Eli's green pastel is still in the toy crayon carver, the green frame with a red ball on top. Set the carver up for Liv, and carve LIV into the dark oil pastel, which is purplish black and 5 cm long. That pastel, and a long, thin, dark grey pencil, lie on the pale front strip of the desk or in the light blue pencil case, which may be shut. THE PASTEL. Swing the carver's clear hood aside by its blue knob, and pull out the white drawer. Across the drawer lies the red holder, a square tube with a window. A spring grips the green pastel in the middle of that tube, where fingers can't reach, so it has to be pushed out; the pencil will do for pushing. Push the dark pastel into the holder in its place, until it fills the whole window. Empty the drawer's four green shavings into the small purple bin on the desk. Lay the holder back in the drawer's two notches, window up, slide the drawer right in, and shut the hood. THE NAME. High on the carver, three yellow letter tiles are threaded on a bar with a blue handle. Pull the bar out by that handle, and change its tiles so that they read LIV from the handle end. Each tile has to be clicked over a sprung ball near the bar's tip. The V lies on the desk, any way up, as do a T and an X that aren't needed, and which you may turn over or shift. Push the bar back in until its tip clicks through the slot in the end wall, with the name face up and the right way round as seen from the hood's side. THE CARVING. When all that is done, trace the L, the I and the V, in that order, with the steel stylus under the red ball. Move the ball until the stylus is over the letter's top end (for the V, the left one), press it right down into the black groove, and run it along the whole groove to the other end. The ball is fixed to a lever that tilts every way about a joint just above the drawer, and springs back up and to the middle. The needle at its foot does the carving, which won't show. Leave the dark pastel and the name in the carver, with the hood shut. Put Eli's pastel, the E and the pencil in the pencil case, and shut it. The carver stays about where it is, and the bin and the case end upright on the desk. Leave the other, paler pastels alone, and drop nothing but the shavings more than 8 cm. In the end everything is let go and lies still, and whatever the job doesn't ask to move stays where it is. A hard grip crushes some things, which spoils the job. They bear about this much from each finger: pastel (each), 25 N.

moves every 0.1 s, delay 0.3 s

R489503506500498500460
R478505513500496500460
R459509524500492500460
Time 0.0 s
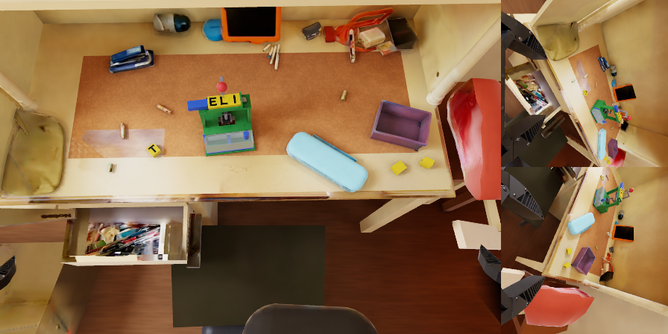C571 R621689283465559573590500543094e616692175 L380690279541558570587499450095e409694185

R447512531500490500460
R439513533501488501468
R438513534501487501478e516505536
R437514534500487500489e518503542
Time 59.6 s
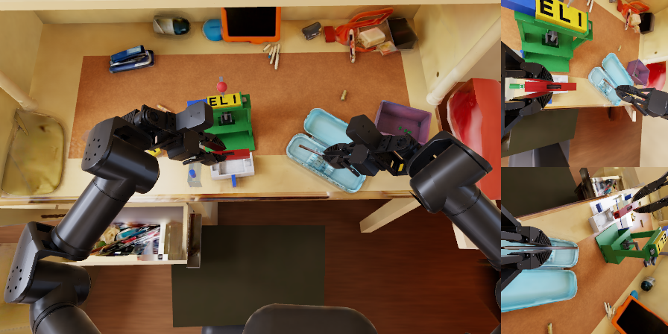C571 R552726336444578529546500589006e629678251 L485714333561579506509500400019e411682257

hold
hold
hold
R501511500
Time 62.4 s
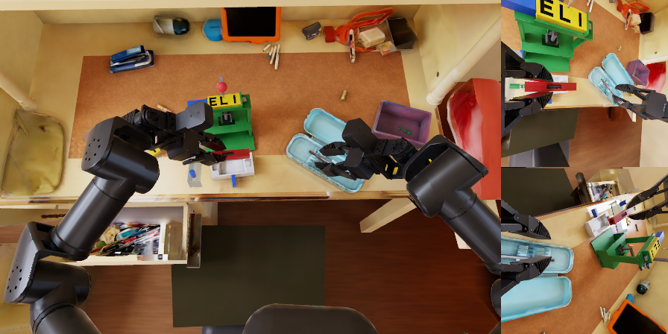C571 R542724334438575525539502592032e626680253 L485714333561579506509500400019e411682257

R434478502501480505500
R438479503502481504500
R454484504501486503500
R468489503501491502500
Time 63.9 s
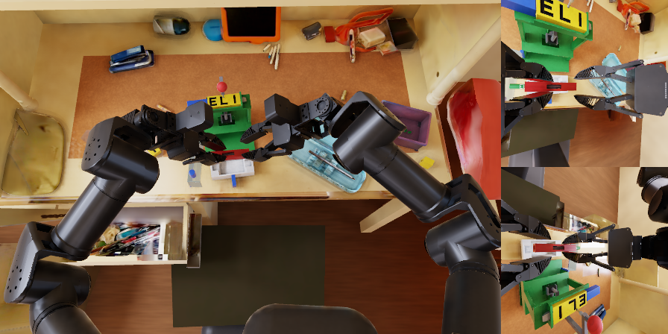C571 R497709335425566493491500600032e598678276 L485714333561579506509500400019e411682257

R492509500500500501469
R497504500500500501469
R500502501500500500477
R500501500500500500483
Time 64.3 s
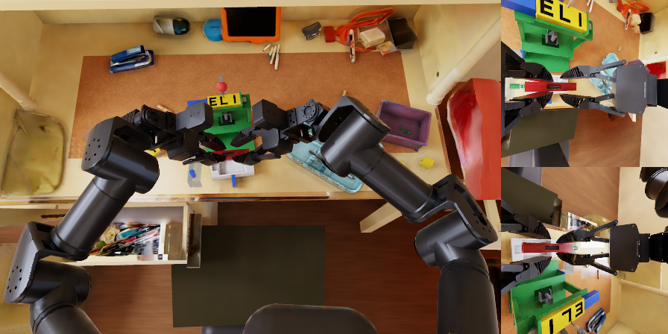C571 R491714334425566493491500600028e594680277 L485714333561579506509500400019e411682257

R500501500500500500483
R500501500500501500483
hold
hold
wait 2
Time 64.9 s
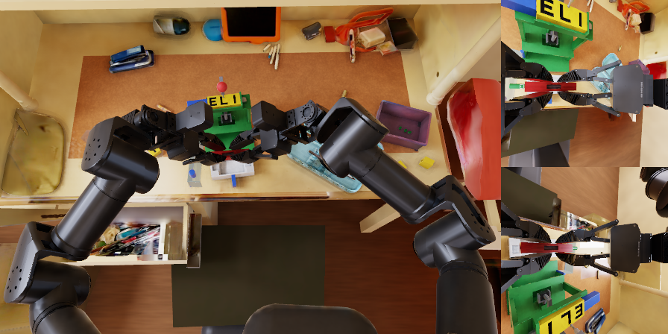C571 R491715334425566493491500600019e594680276 L484714333561579506509500400019e411682256

L500500500500500500514
L500500500500500500514
L500500500500500500512
L500500500500500500506
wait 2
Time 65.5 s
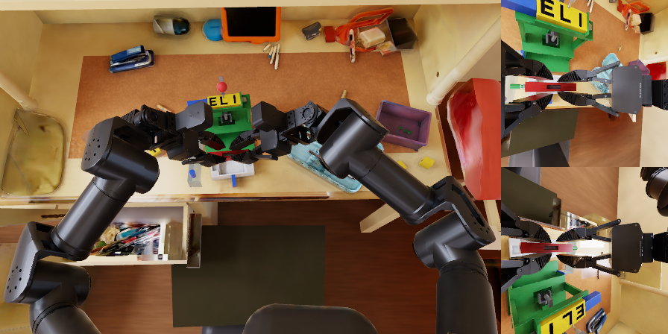C571 R491715334425566493491501600019e594680276 L484714333561579506509500400028e411682256

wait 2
L494491500
L487482499
R512500500 L486482498502493498500
R524501500500501500490 L490489497503487497500
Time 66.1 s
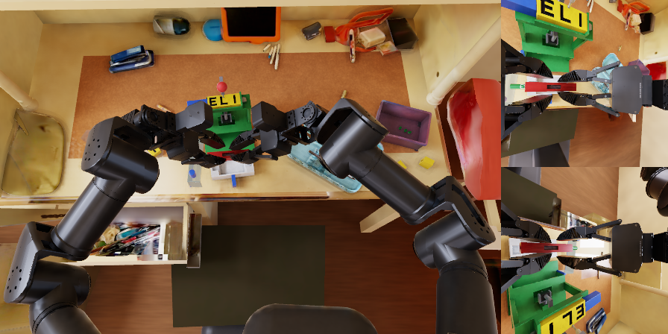C571 R491715334425566493491500600019e595680276 L484714333561579505509500400032e411682256

R540504498500505500490 L498502491504478496500
R548505494500507500490 L504508488506471495500
R553507493500508499490 L509512482506469494500
R551506492500507500490 L508513482506469493500
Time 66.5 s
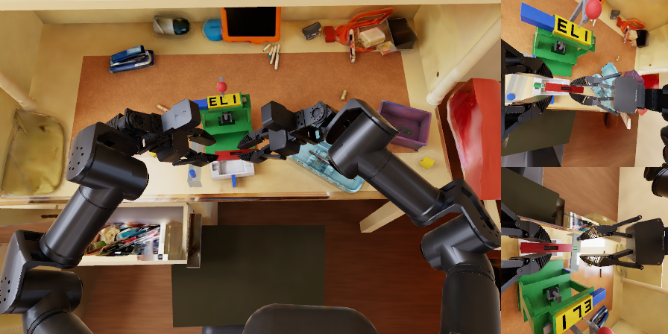C571 R498715334425566495493500600019e600680274 L480708333561577518524503403032e409684252

R551506492499507500490e532506468 L508514482507470491500
R530504496500505500490e517506480 L506510487504484494500
R509502498 L504506490500496498500
R499500498 L498501499
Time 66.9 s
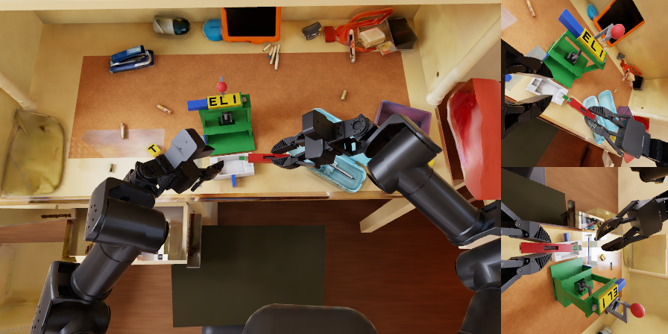C571 R519717332425566503504500600019e614681264 L481712329551569552564510424032e417700240

hold
hold
hold
R521503498500503500490 L503511493506480495500
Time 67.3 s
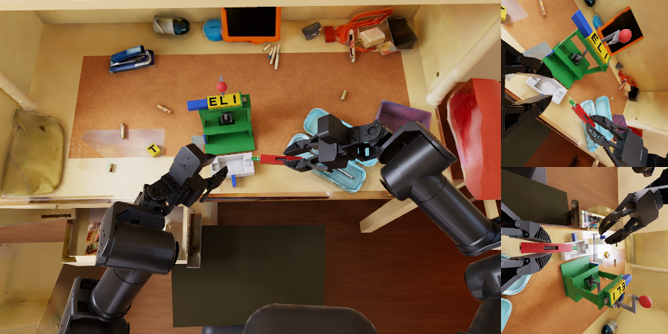C571 R524718331425566505507500600019e619683259 L483713327549566558571509430032e426709232

R521502498500503500490 L504509492503479497500
R534505498499505499490 L515518476499472493500e616531450
R541504495500506500490 L511516485502464495500e606517445
R555508497500509499490 L520523478504458491500e581509429
R552507495500508500490 L523527476505461490500e540498429
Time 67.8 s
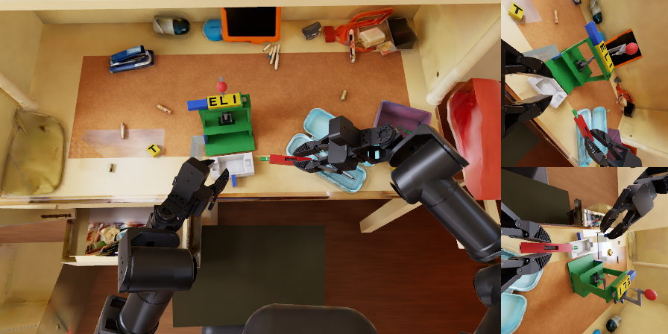C571 R531719330425566507510500599019e624681254 L481716326535560572586511450032e443717220

R552507495500508500490e521493467 L511528483507455491500e512494438
R553508495500508499490e518492468 L512531488506459490500e509494453
R552509493499508500490 L512537491502462489500e507496468
R553511494499508500490 L507535488499471490500e501497481
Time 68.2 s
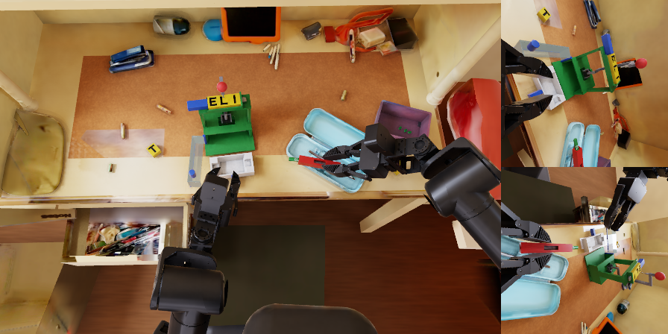C571 R550721330427566516521500598019e633678244 L487721324514554583597509477032e461720208

R554514495499508499490 L503529488496481492500e495499492
R543513496499506499490 L501517492497493497500
R532511497500505499490 L500502499
R516506498 L501499501
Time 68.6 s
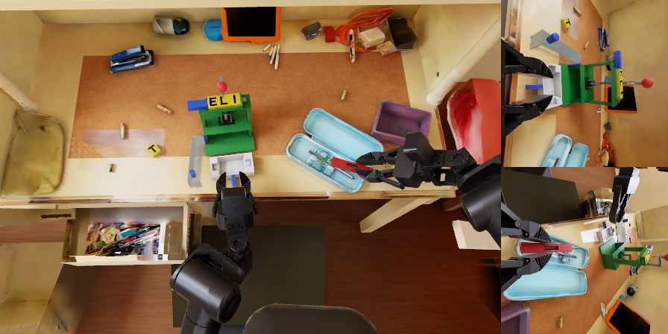C571 R571724328429566523531500595019e640673233 L491728323491549587599501510032e462719200

R506503499e499504497 Le492501505
Re498506499 Le492501505
hold
hold
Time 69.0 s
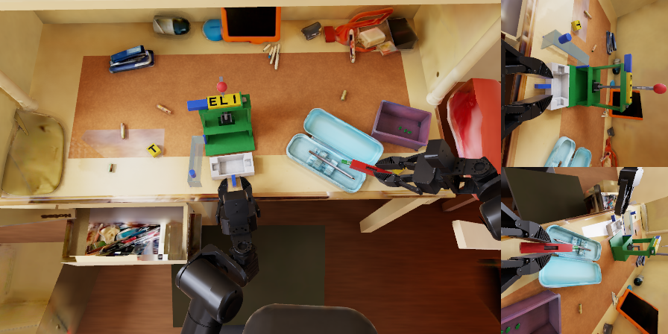C571 R582727327431567527536499593019e643669228 L491731322488550586599500514032e460719199

hold
hold
hold
hold
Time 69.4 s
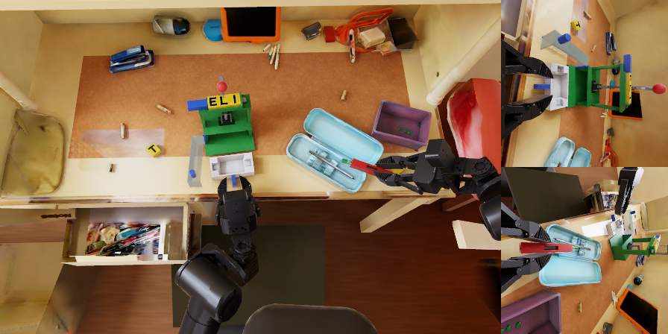C571 R582727327431567528537499593019e643670228 L491730322488550586599500514032e459719200

hold
hold
R506499497496501493490 L500508502
R512498494493502486490 L500516503
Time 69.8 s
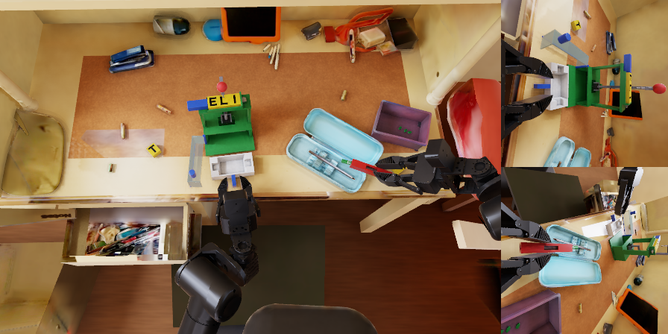C571 R582727327431567527536500593019e643669228 L491730322488550586599500513032e459719200

R509492497493501481490 L499520504
R503491498492501479490 L499519503e479500509
R493488502492499480490 L499512501499500500468e477500512
R488488505492498480490 L499503502500501501468
R488490506493499483490 L501499501500501500477
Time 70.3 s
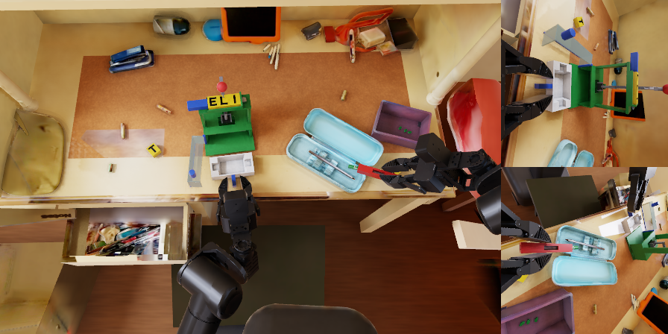C571 R586728325448583521540502592019e642667233 L491736324488550586599499514032e457719201

R489491506494499485490 L500500500500500500491
R495495503497499491490 L500500500500500500491e489499508
R497498502500499497490 L500500500500500500490e488499507
R502500501
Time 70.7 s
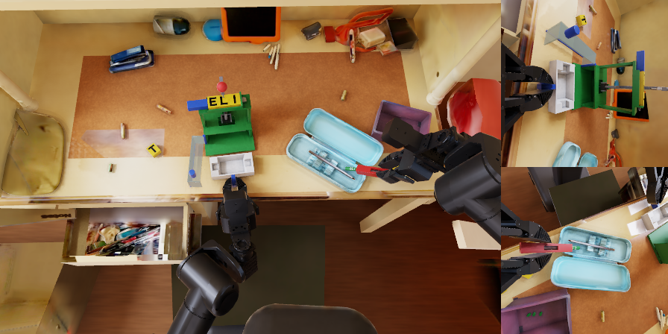C571 R583724326472595510539502592019e636667248 L491738324489550586599500513010e451719203

R502500501
R506493498501501501490
R510487496501501502490
R509491493505500510490
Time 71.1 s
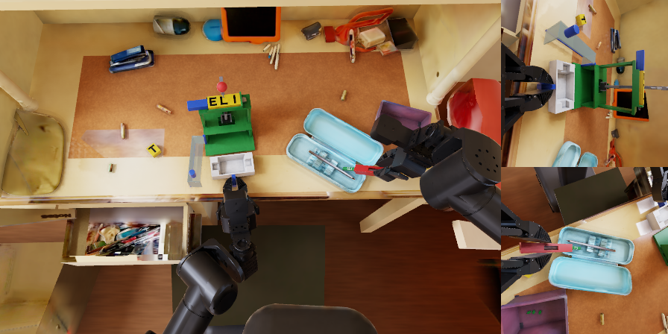C571 R582724326477597508538501592019e634666252 L491738324489550586599500513010e449719205

R504499489509500518490 Le486498510
R505508485510501523490 Le484498512
R504506490507501517490
R506510490506502516490e510495461
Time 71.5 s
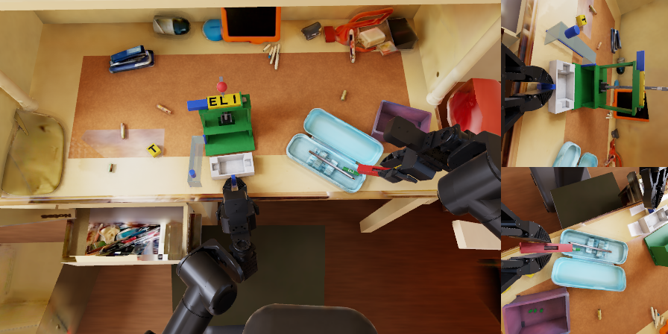C571 R583720324466593513538501592019e638665245 L491738324489550586599500513010e448719205

R501506493507501515490e506497469
R505510490505502514490 Le487498509
R503507492507501515490 Le486498510
R504507494504501509490
